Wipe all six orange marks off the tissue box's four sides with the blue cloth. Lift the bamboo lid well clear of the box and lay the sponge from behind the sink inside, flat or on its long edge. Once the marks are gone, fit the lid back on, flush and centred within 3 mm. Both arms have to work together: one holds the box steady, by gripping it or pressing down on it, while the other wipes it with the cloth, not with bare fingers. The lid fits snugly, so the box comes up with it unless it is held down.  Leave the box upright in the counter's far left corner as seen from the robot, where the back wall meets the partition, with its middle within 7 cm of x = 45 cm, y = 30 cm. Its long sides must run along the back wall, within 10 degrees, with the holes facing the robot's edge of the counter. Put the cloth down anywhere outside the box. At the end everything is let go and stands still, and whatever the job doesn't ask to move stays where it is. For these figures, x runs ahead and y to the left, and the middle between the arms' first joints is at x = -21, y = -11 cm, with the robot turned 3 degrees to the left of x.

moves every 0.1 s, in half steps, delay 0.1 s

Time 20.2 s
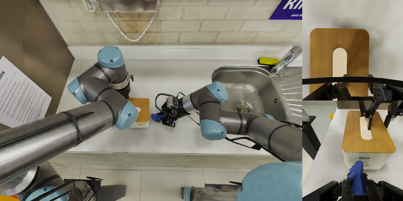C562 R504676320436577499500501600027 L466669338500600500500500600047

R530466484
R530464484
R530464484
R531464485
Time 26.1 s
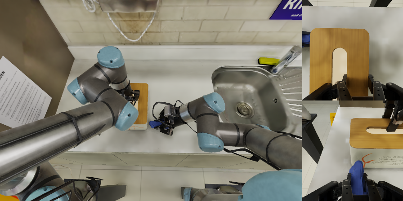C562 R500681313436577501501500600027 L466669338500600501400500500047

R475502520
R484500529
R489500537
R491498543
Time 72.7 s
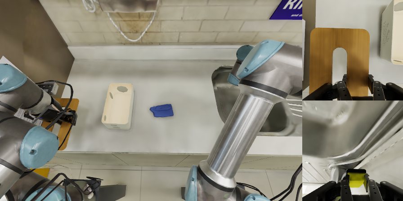C562 R668682409577557529464500593033 L411651306501600500600499500047

R463466492
R463466492
R463464492
R463464492
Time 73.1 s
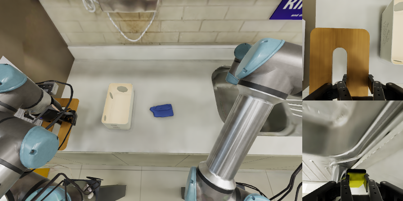C562 R663679408577557529464500593033 L411651306501600500600499500047

R471470494
R477478494
R485484496
R490490497
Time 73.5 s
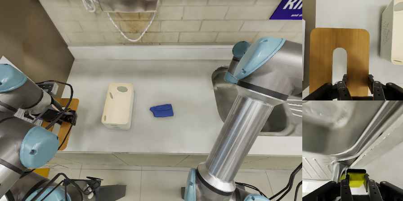C562 R659675408577557529464500593033 L411651306501600500600499500047

R496494498
R499496498
hold
hold
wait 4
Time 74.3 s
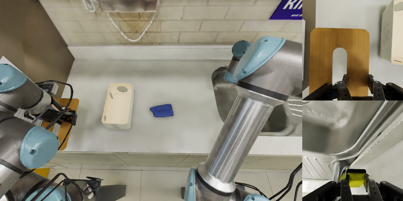C562 R659674407577557529464500593033 L411651306501600500600499500047

R482492498500498500490
R431472495500494503490
R358444483496488505490
R275414462494480509490
R303424463495482506490
R251410431493476507490
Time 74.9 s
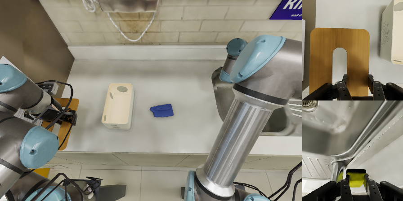C562 R644669406574559532460501592033 L411651306501600500600499500047

R312434442495482506490
R264422402493478507490
R320442419495482506490
R278434375492478506490
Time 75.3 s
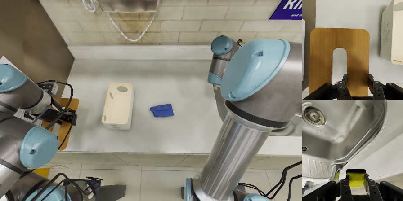C562 R618659398570562536452502588033 L411651306501600500600499500047

R331452399493482505490
R301450356491478504490
R291454322491476504490
R332466349492480503490
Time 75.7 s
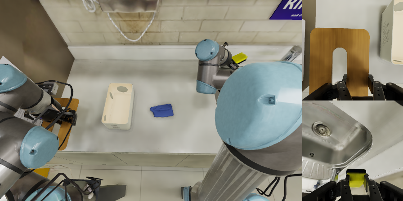C562 R594652384565565540445503584033 L411651306501600500600499500047

R339472334492478503490
R367482342492480503490
R396488366494484502490
R428494401496488501490
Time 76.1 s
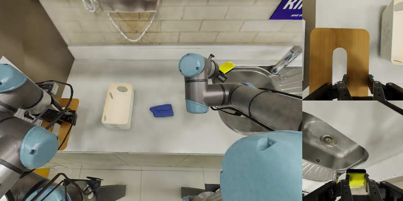C562 R574648365560567543438505578033 L411651306501600500600499500047

R457498439497492500490
R477500467
R490500485
R495500493
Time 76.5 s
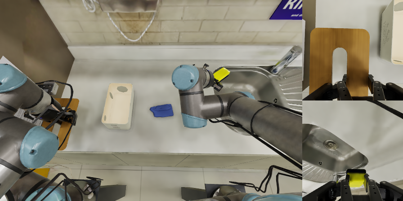C562 R567647355558568545435506576033 L411651306501600500600499500047

hold
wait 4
R477502509500496503490
R411504523495482506490
R314506538489460512490
